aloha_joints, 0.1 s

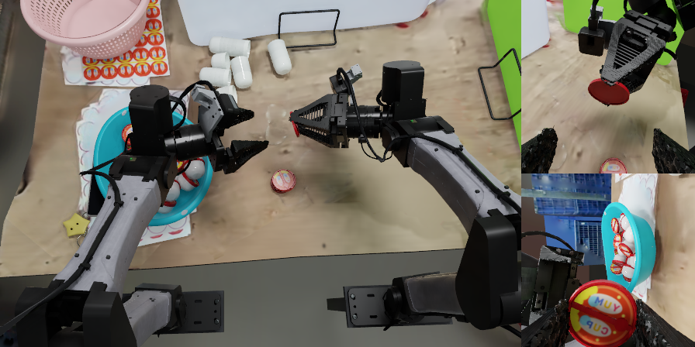R joints 6 89 53 -8 -68 44, 327 -35 193, 16 95 -26, 1 -27 -96, 48. L joints -5 77 44 -2 63 20, 305 49 214, 29 -92 -26, -92 -34 19, 71. Camera 14 44 815, 33 0 -94, -3 -100 -1
[-0.087, 1.335, 0.768, -0.027, 1.098, 0.349, 0.76, 0.110, 1.551, 0.921, -0.143, -1.194, 0.772, 0.51]

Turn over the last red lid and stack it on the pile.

[-0.078, 1.275, 0.879, -0.452, 0.866, 0.470, 0.77, 0.149, 1.539, 1.003, -0.589, -0.965, 0.373, 0.39]
